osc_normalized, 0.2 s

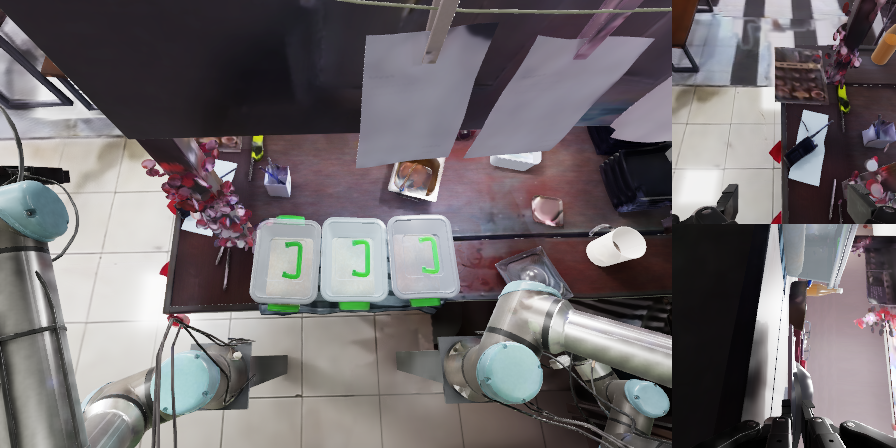R 174 -607 49, 93 34 -10, 8 8 99, 11. L 366 557 523, 46 -1 -89, 0 -100 1, 88. Camera 47 20 1094, 35 0 -94, -2 -100 0

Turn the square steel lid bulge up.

[-0.008, 0.000, -0.021, 0.024, -0.022, -0.008, 1.00, 0.000, 0.000, 0.000, 0.000, 0.000, 0.000, -1.00]
